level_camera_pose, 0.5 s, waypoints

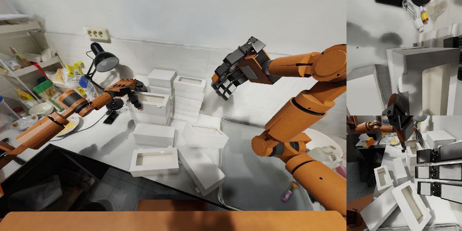R 177 243 443, -81 51 -31, -43 -86 -29, 41, tips -133 -53 131, -140 -100 130, -116 -126 127, -95 -154 115. L -226 481 605, 22 94 -25, -40 32 86, 114, tips -130 41 142, -208 171 112, -183 201 109, -152 224 99. Base. Head 0 45. Camera 708, 0 70 72, 100 0 0
R544561361419551469457414471041t500500500i500500500m500500500r500500500 L443620401522594475460532586114t500500500i500500500m500500500r500500500 B500500500 E500500

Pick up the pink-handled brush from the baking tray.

R544561361420551469457414471040 L443615400524596488460521589114 B500500499 E500499
